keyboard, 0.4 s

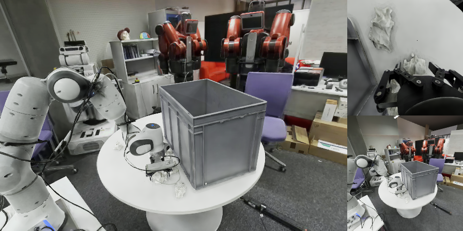R -130 727 742, 1 100 0, -98 1 -22, 86. Camera 742, -3 41 91, 100 7 0

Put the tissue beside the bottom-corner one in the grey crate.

-
